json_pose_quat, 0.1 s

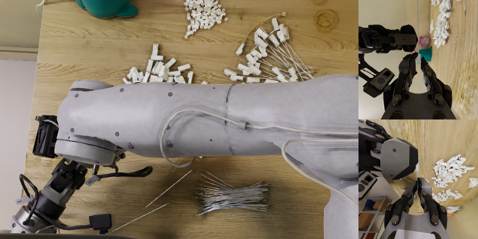R 303 63 119, 0 -1 -100, 99 -12 0, 0. L 298 116 109, 85 -53 0, 0 1 -100, 7. Camera 206 -52 965, 18 1 -98, 5 -100 0
{"right": {"position": [0.303, 0.063, 0.119], "rotation": [0.004, 0.748, 0.664, -0.004], "gripper": 0.000}, "left": {"position": [0.298, 0.116, 0.109], "rotation": [0.346, -0.343, 0.620, -0.615], "gripper": 0.007}}

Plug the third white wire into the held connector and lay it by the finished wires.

{"left": {"gripper": 0.000}}
